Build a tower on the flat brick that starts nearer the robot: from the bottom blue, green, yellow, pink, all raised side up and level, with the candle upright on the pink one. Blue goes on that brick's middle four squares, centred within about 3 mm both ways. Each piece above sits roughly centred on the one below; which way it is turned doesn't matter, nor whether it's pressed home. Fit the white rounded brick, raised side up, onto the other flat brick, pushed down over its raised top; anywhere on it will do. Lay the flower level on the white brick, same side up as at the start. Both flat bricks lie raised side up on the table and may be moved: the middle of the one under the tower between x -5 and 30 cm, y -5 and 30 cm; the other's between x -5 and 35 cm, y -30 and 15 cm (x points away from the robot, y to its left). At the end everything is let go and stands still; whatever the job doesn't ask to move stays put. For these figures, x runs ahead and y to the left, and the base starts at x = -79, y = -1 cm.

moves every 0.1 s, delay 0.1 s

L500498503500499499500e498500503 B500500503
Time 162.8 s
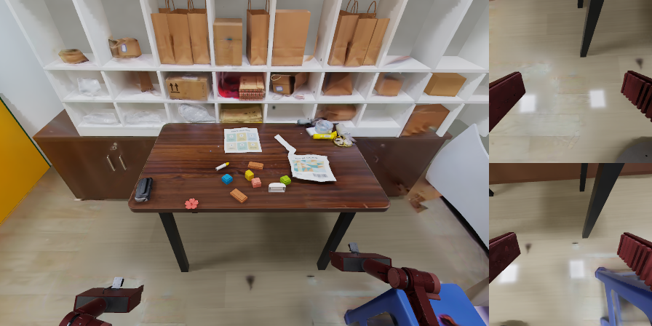C542 R595720357498579561600504497092e599658219 L394733334500582557600502498092e388656202 E500542

R496505496 L503493511499498497500e494501513
R496505496 L503485521497495494500e487502526
R497503497 L504476530495492491500e481501538
R497503497 L504468535494490489500e475499547
R497503497 L503460536493489489500e471494554
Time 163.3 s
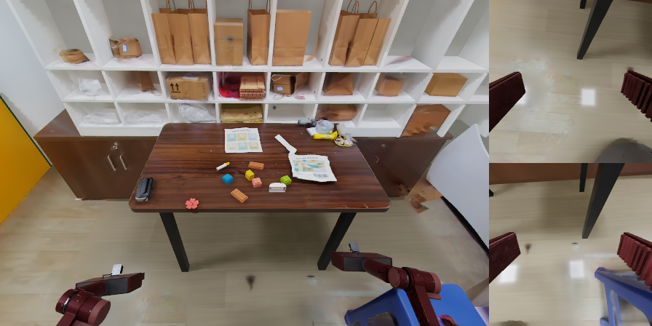C542 R595720357498579561600504497092e600658219 L395724344505586551599488512092e380655216 E500542

R498502498 L501453533491489490500e468489559
L499447528488488490500e466482563
L496442521486488492500e464475563
L491438512486488494500e464469560
L486436503485487497500e465464554
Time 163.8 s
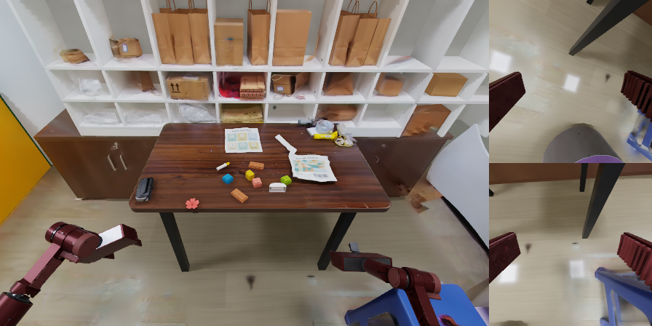C542 R595720357498579561600504497092e599658219 L394696355511594531589477539092e364645245 E500542

L482437495485487500500e467460549
L478439490486488502500e470459541
L476443485487489503500e474461533
L477449483488490504500e478464526
L479457484490491504500e482469520
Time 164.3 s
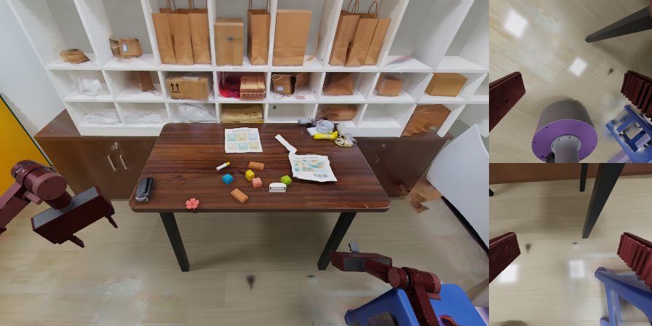C542 R595720357498579561600504497092e599658219 L383666348504600507577493563092e349627265 E500542

L484468488493494503500e487477513
L491482493497497502500e493487507
L497493498e498495503
hold
hold
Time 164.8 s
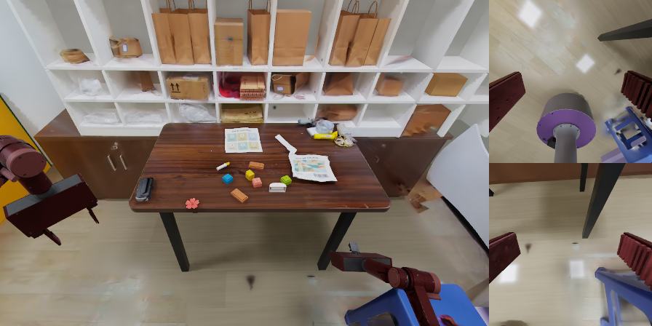C542 R595720357498579561600504497092e600658219 L378657344501600501573499568092e345620270 E500542

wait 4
B503497494
B506494488
B508491483
B510489481
B511489479
B512489479
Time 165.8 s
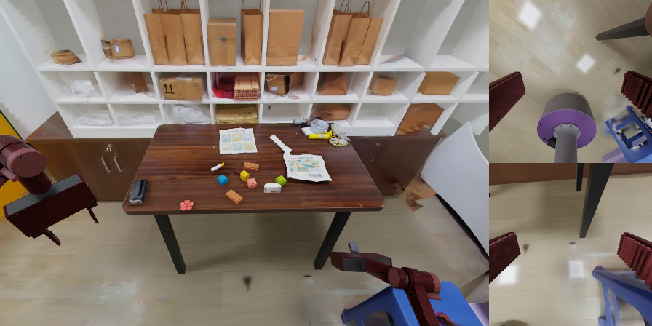C542 R600714357498579561600504498092e606652219 L384651344500600501573499569092e351613268 E500542

B512489479
B512489479
B512488479
B512488479
B512488479
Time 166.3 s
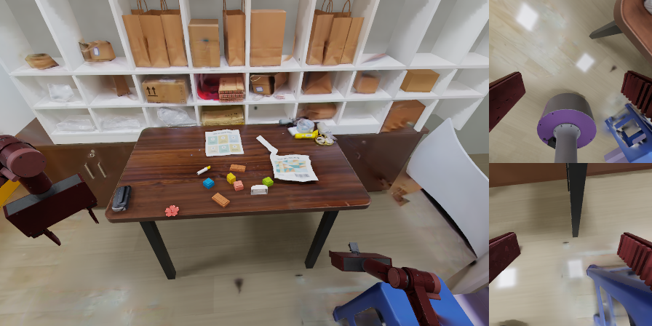C542 R600715357498579561600504498092e606654219 L384652343500600501572499569092e351615267 E500542

B512488479
B512489479
B512489479
B512489479
B512489479
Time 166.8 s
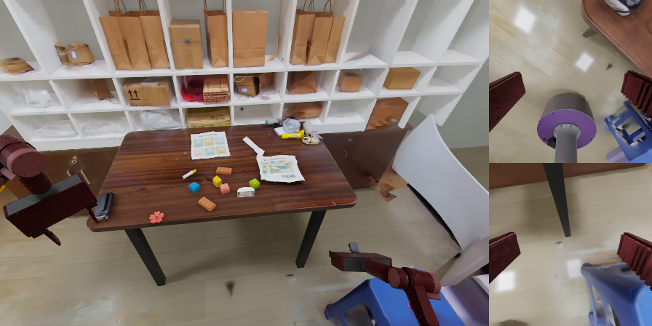C541 R600711363497579561600504499092e607650225 L384648347500600501572499570092e351611271 E500542

B512488479
B512488479
B512488479
B512489479
B512489479
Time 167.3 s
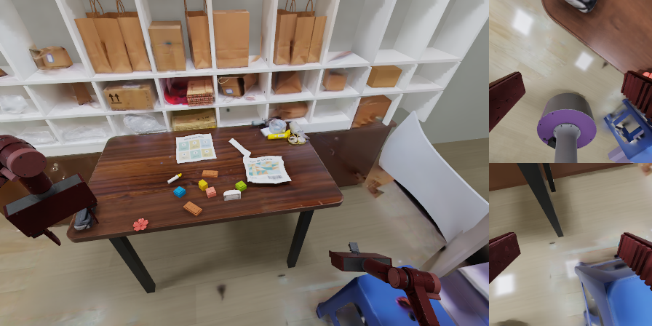C542 R600714360497579561600504499092e607652222 L384651344500600501572499570092e352613269 E500542

B512489479
B512489479
B512488479
B512488479
B512489479
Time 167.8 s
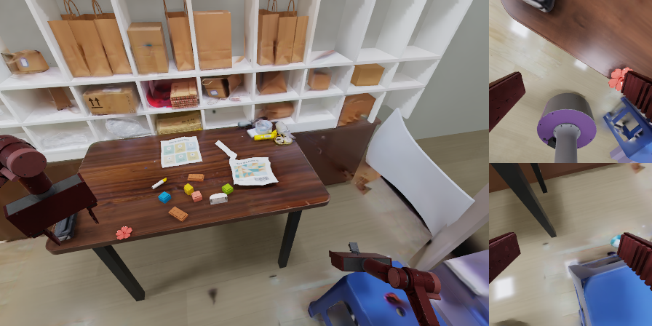C541 R601714360498579561600504498092e607653222 L385651346500600501572499569092e352614270 E500542

B512489479
B512489479
B512489479
B512489478
B512489479
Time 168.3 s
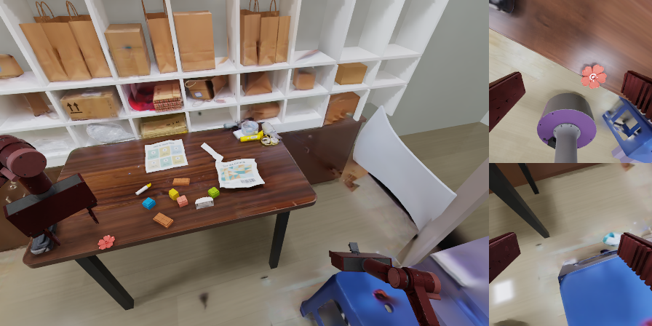C541 R601714359497579561600504499092e608652221 L385650343500600501572499569092e353613268 E500542

B512489479
B512489479
B512489479
B512489479
B512489479
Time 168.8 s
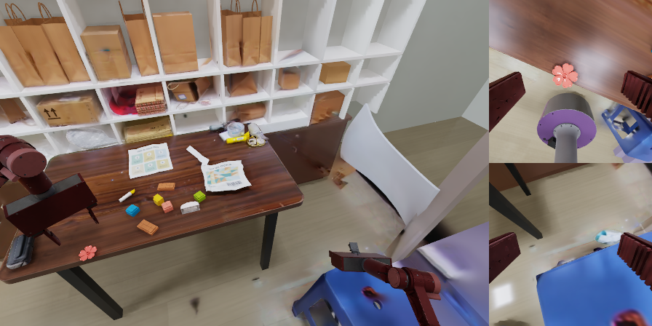C541 R602712361498579561600504499092e609651223 L386649345500600501572499569092e353612270 E500542

B512489478
B512489478
B512489479
B512489479
B512489479
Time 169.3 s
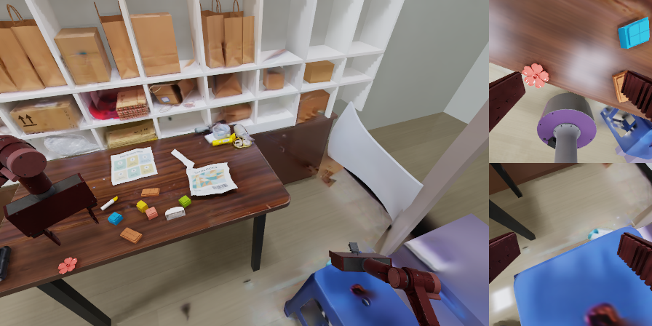C541 R595713358499579561600504496092e598651219 L379649347500600501574499568092e344612273 E500542

B512489479
B512489479
B512489479
B512489479
B512489479
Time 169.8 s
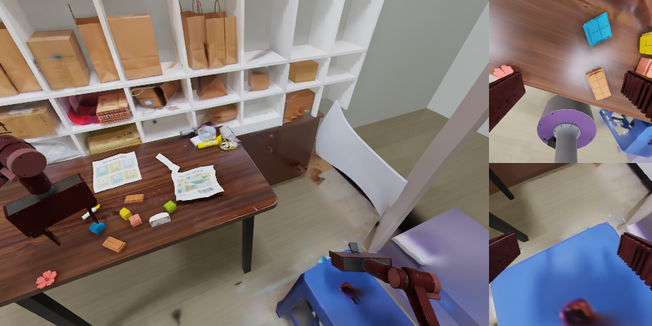C541 R600712361498579561600504498092e605650223 L383648348500600501573499569092e350611273 E500542

B512489479
B512489479
B512489479
B512489479
B512489479
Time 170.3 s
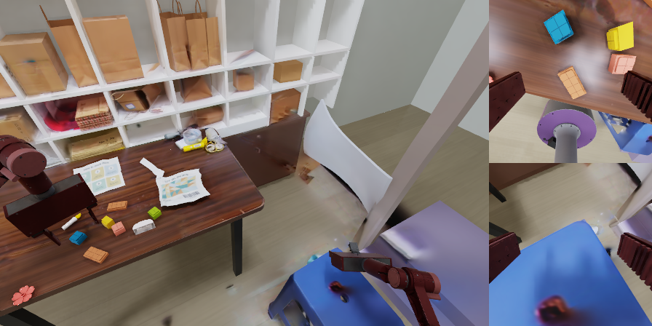C541 R602716356498579561600504498092e608654218 L386653342500600501573499569092e352615267 E500542

B512489479
B512489479
B509492484
B507495490
B504498495
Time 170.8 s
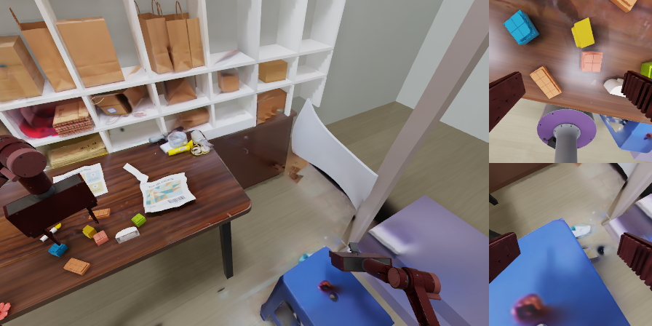C543 R599717355498579561600504498092e604655217 L383653342500600501573499569092e349616266 E500542

hold
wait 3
L500501500500499500500e501500501
L502502501500496500500e503501502
L504502502500492500500e505503503
L507503504500489500500e508504504
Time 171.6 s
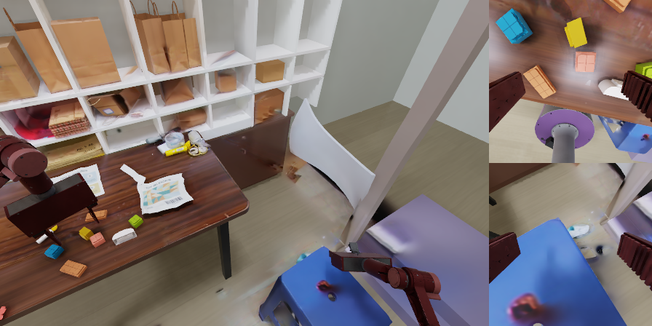C543 R597717355498579561600504498092e604655217 L382654341500600501568499573092e350617266 E500542

L509505505500486500500e510505505
L511506505500483500500e511507505
L513507505500481500500e513508505
L514507505500479500500e515509505
L515507505500477500500e516509505
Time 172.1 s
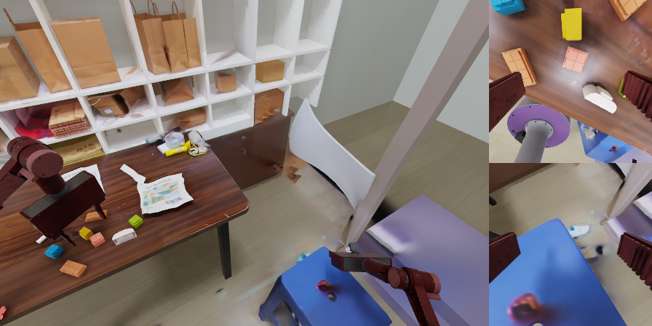C543 R597717355498579561600504498092e604655217 L388657344500600501539499592092e356620269 E500542

L516508505500476499500e516509504
L517508505500476499500e517509504
L517508505500476500500e518509504
L517508504500477500500e518509504
L516508503500478500500e517508503
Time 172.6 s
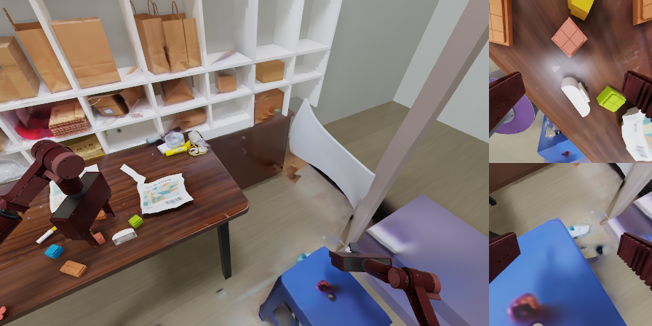C543 R597717355498579561600504498092e604655217 L396661347500600501494499600092e364624271 E500542

L515507503500478500500e516507503
L515507503500480500500e516507503
L514506502500482500500e515506502
L512505501500484500500e512505502
L509504501500488500500e510504502
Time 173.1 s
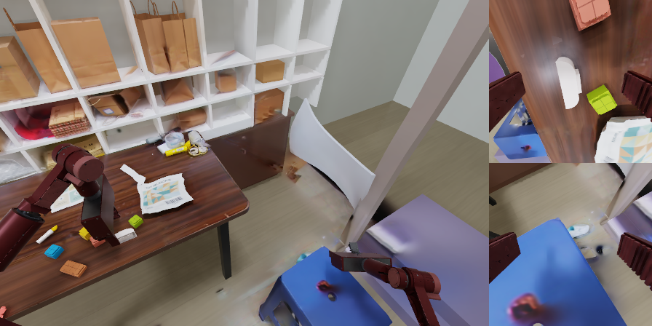C543 R597717355498579561600504498092e604655217 L403664348500600501459499591092e372628272 E500542

L507503501499492500500e507503501
L504502500499495500500e505501501
Le501501499
hold
hold
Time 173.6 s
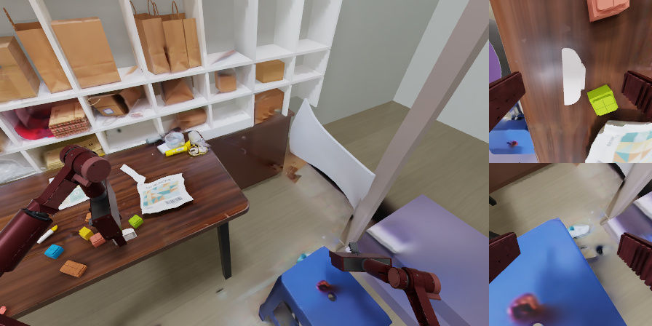C543 R597717355498579561600504498092e604655217 L405665348500600500452500587092e374628273 E500542

hold
hold
L502504502500500500460
L504508504500500500460
L503509502500500500465
L501509500500500500479e508508495
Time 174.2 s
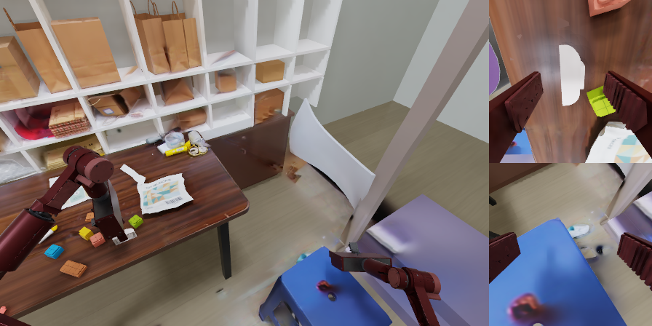C543 R597717355498579561600504498092e604655217 L406667349500600500451500587045e375629272 E500542

L500509500500500500491e510509495
L501509500
L500509500
L500509500
L500507500
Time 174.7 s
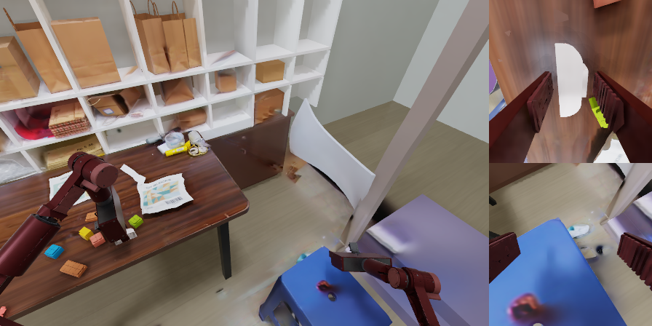C543 R597717355498579561600504498092e604655217 L406672349500600500451500587037e378632271 E500542

L500505499e508506496
L500503499e509506497
L501502500
L500501500500500500481
L500500500500500500481
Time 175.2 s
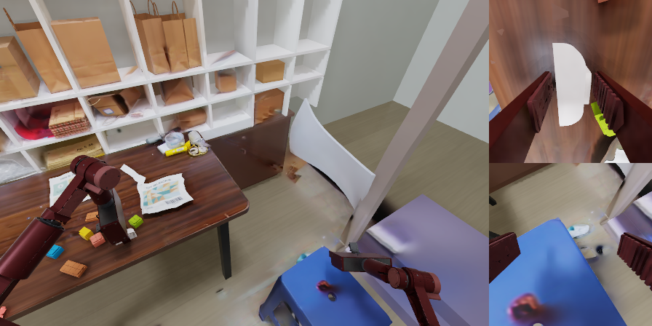C543 R597717355498579561600504498092e604655217 L406674349500600500451500587026e380633270 E500542

L500500500500500500492
L500500500500500500494
L500500500500500500495
L500500500500500500495
L500497500500500500505
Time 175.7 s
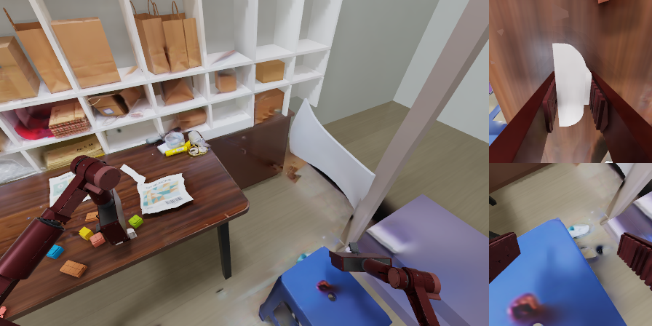C543 R597717355498579561600504498092e604655217 L406674349500600500451500587023e380633270 E500542

L500494500
L500491500500505500500
L500489500500510500500
L500488501501515500500
L500488500500518500500
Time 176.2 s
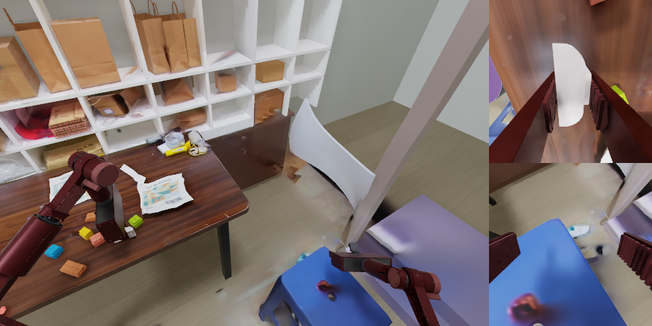C543 R597717355498579561600504498092e604655217 L406669349500600500464500593023e378631271 E500542

L500488500500519500500
L500487501500519500500
L499488500500518500500
L499488500500518500500
L500488500500519500500
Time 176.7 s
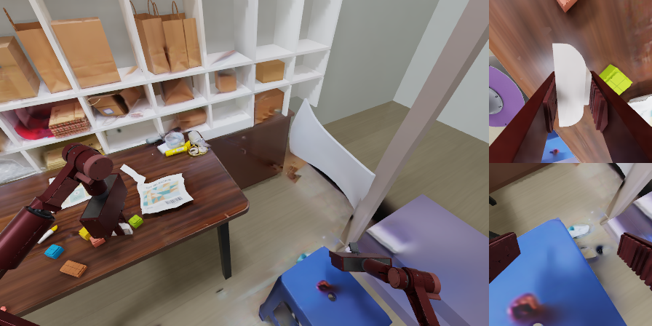C543 R597717355498579561600504498092e604655217 L406663349500600500500500600023e375627274 E500542

L500487501500519500500
L499488501500518500500
L499488500500518500500
L500488500500519500500
L500488501500519500500
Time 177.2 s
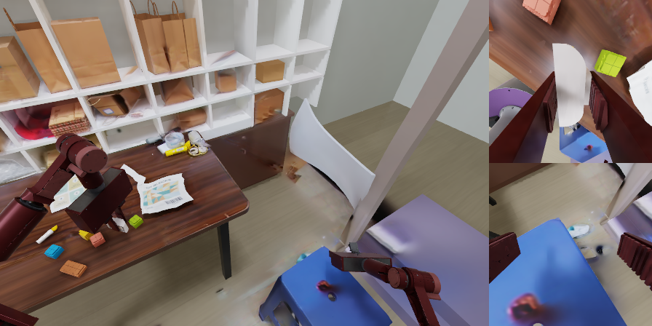C543 R597717355498579561600504498092e604655217 L407657349500600500535500594023e371623277 E500542

L500487500500518500500
L499487500500518500500e488487505
L499488500501519500500e487486505
L499488501501519500500
L500488501500519500500
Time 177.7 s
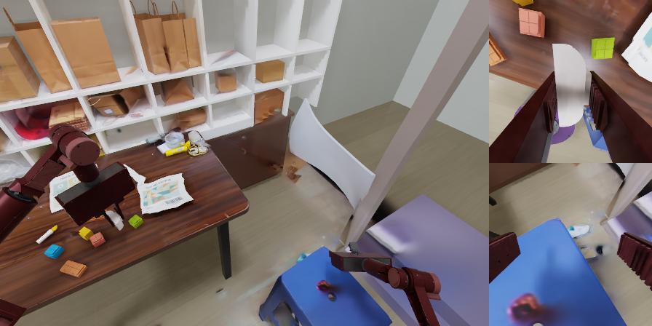C543 R597717355498579561600504498092e604655217 L406651349500600500566500575023e366617279 E500542

L500488500500518500500
L499488500500518500500
L499488500500519500500
L500487500500519500500e490485505
L500487500500518500500e490484505
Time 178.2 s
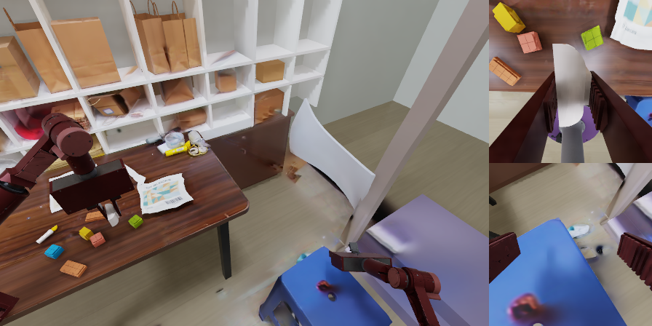C543 R597717355498579561600504498092e604655217 L407644349500600500589500547023e364612282 E500542

L499492501500510500500
L500498501
hold
hold
L500501500500502500500e498500499
L499505500501507501500e494498498
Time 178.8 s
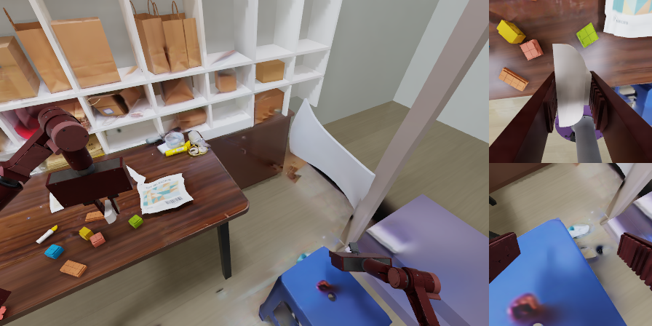C543 R597717355498579561600504498092e604655217 L407642349501600500593499537023e361609282 E500542

L498511501501513501500e489496495
L498516500501519501500e485494493
L496520498501523501500e482492491
L495524496501526501500e479491490
L494527494500527501500e479490489
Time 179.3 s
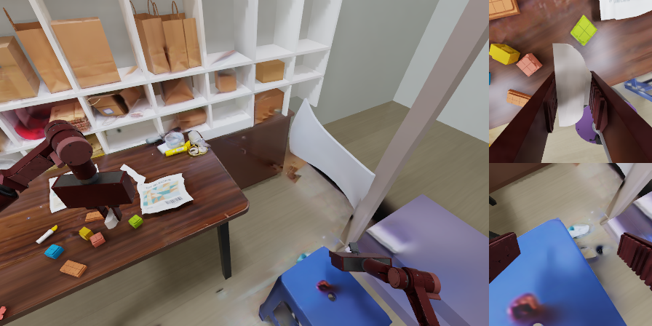C543 R597717355498579561600504498092e604655217 L406651348499600503600501501023e354606279 E500542

L493529491499527501500e479490488
L492529489499525500500e480490488
L492528488499523500500e482491488
L492524488498519500500e486493490
L494518490498514500500e490494493
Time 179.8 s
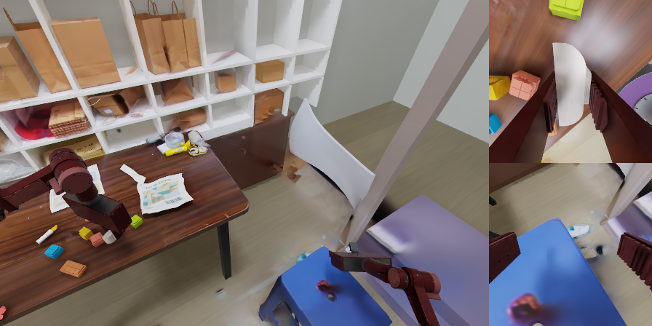C543 R597717355498579561600504498092e604655217 L402666343500600501590500457023e345601274 E500542

L496511494499508500500e493496495
L498504497e497499497
hold
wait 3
L500505500
L500510500499500499500
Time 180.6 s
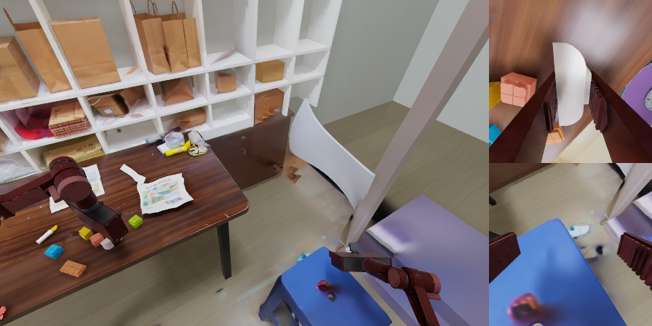C543 R597717355498579561600504498092e604655217 L402669341500600500587500451023e343600272 E500542

L500511499
L500509500
L501507500500499499500
L501506499
L500504499
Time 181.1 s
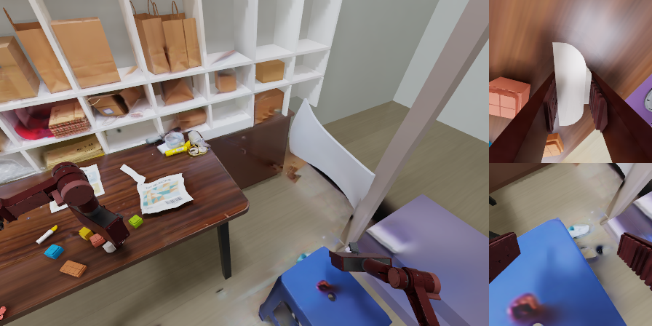C543 R597717355498579561600504498092e604655217 L402673341502600499587498451023e343602272 E500542

hold
L499500500499500500514
L500500500499500500513
hold
hold
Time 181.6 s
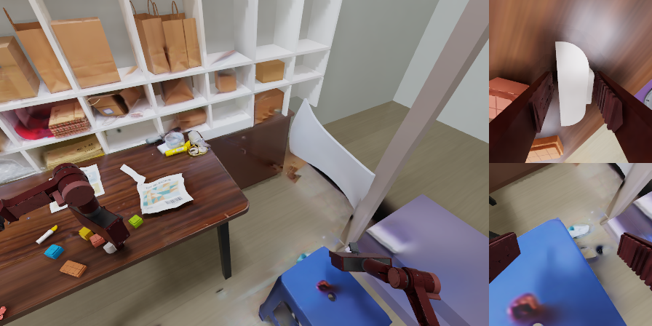C543 R597717355498579561600504498092e604655217 L401674341502600499588498452036e343602272 E500542

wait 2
L500497500
L500494500
L500491500
L500489500
L500488500500495500500
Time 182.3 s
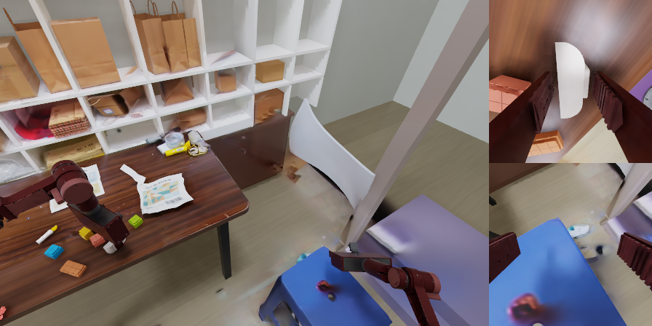C543 R597717355498579561600504498092e604655217 L402671341502600498587498451036e343601272 E500542

L500488500500490500500
L500489500500486501500
L500489500500482501500
L500488501501481500500
L500488501501482500500
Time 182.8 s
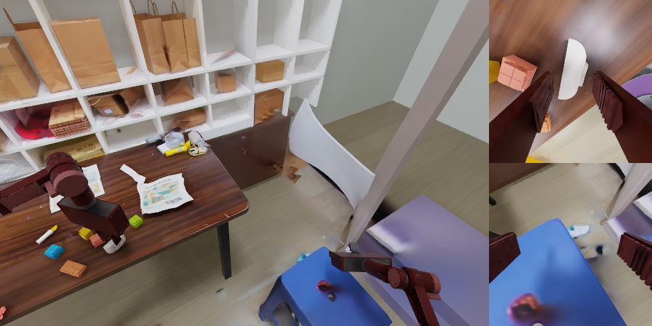C543 R597717355498579561600504498092e604655217 L401664341501600499598498478036e343600273 E500542

L500489500500482500500
L500489500500482500500
L500489500500481500500
L500489500500481500500
L500488500500482500500
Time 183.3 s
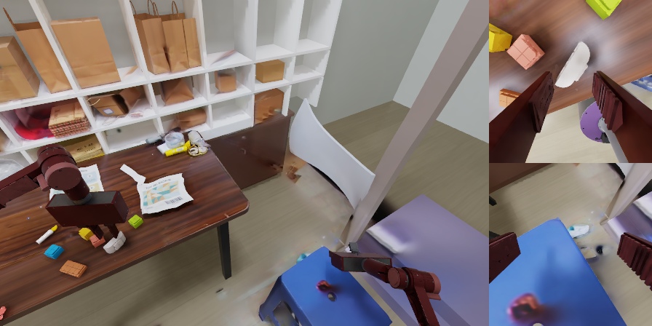C543 R597717355498579561600504498092e604655217 L401659341501600500599499514036e343600273 E500542

L500488500500482500500
L500488500500481500500
L500489500500481500500
L501489501500482501500
L501489501500482501500
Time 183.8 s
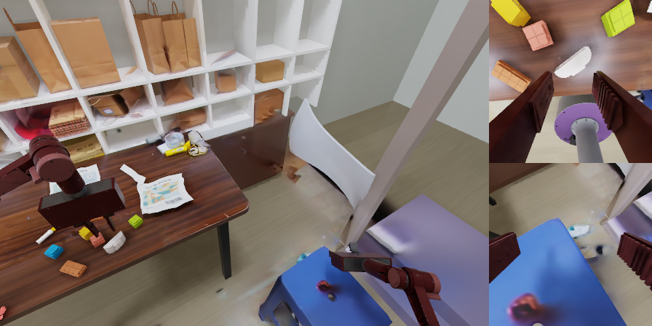C543 R597717355498579561600504498092e604655217 L401653341501600500588500548036e344599274 E500542

L500493500500490500500
L500498500
hold
hold
L486508507500490500500e497502495
L451527521500470500500e489505485
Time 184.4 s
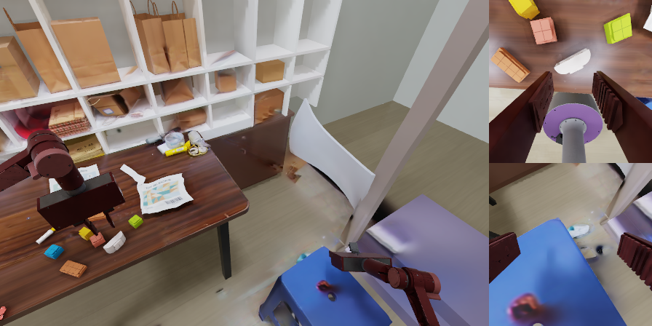C543 R597717355498579561600504498092e604655217 L400652343501600500580499560036e343599273 E500542

L422542526500456500500e484506478
L430536517500464501500e487505481
L467516505499484501500e495502492
L494503501500497500500
hold
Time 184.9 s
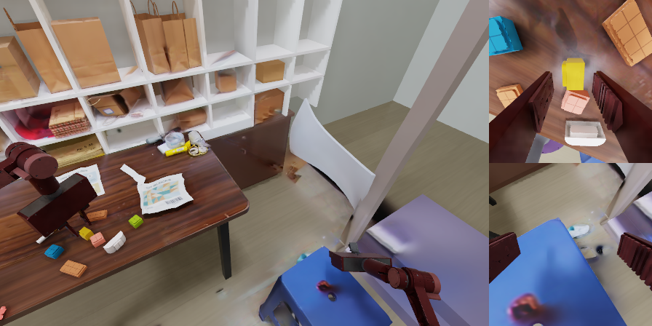C543 R597717355498579561600504498092e604655217 L375665350500600500544500590036e339601267 E500542

hold
hold
hold
L500503500
L500506499
L500508499
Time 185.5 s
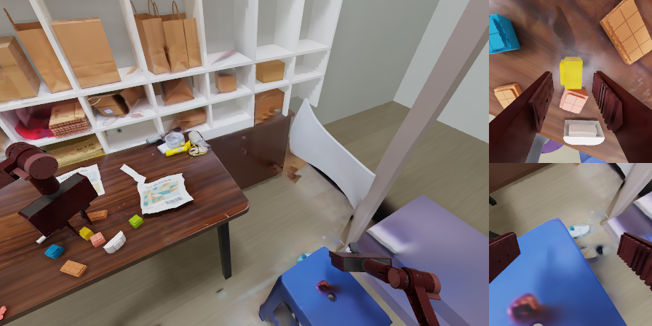C543 R597717355498579561600504498092e604655217 L375665350500600501544499590036e339601267 E500542

L499508499
L500508499
L500508500
L500509500
L500508500
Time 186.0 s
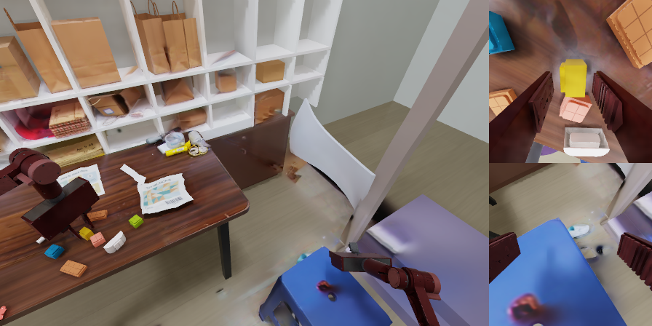C543 R597717355498579561600504498092e604655217 L375670350500600501543499590036e339603266 E500542

L500505500
L500505500
L500506500
L500505500
L500504500
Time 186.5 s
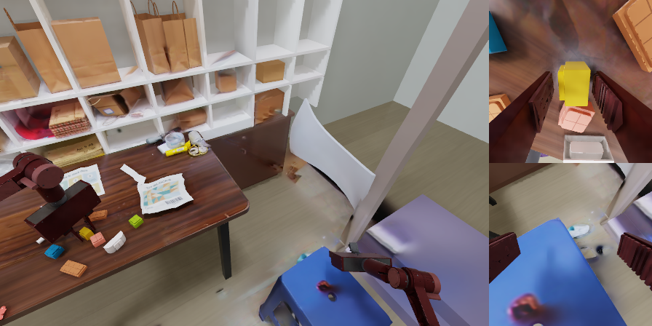C543 R597717355498579561600504498092e604655217 L375672350500600501543499590036e340603266 E500542

L500505500
L500504500
hold
L500500500500501500482
L500500500500501500482
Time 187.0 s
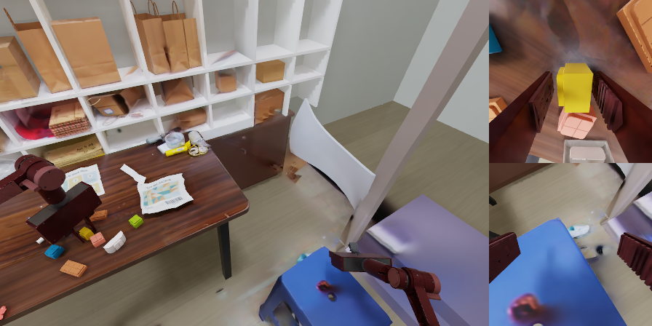C543 R597717355498579561600504498092e604655217 L375674350500600501544499590025e340604266 E500542

L500500500500500500492
L500500500500500500495
L500500500500500500495
L500500500500500500495
L500497500500500500505
L500494500
L500491500
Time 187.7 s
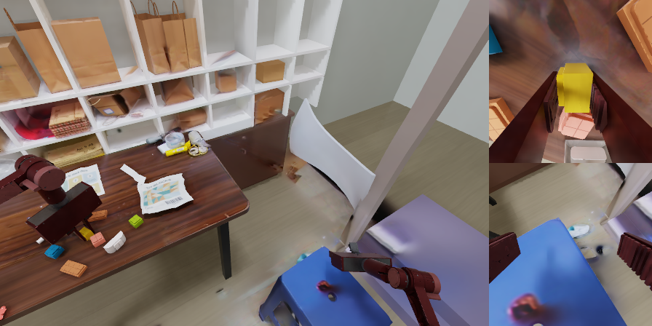C543 R597717355498579561600504498092e604655217 L375673350500600501544499590023e340604266 E500542

L500489500
L501493500
L500498500
hold
hold
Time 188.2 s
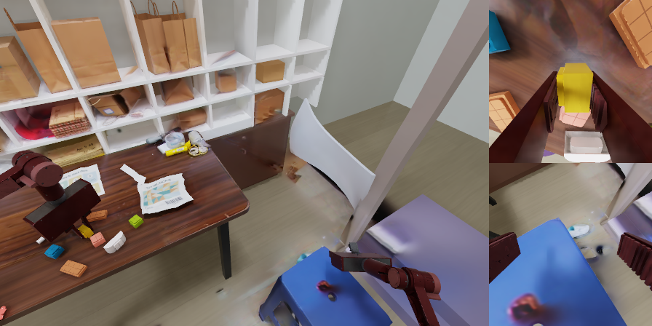C543 R597717355498579561600504498092e604655217 L375670350500600501544499590023e339603266 E500542

L492498500e498498499
L476495499e492495493
L472495498e490494492
L485497499e495497496
L496499499
L500500500
